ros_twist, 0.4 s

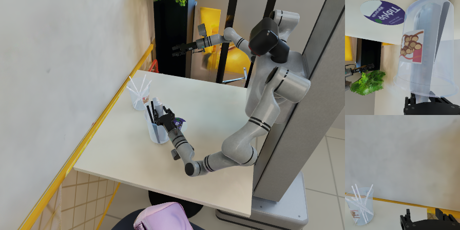R 510 -326 199, 92 26 -30, 27 -96 -1, 64. L 435 175 194, 67 -74 5, 74 66 -8, 38. Camera 166 910 963, 20 -67 -71, -96 -28 0

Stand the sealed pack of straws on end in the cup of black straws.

right_twist: {linear: {x: 0.000, y: 0.000, z: 0.000}, angular: {x: 0.00, y: 0.00, z: 0.00}}
right_gripper: {position: 0.064}
left_twist: {linear: {x: -0.001, y: -0.003, z: 0.001}, angular: {x: -0.01, y: 0.01, z: -0.01}}
left_gripper: {position: 0.035}
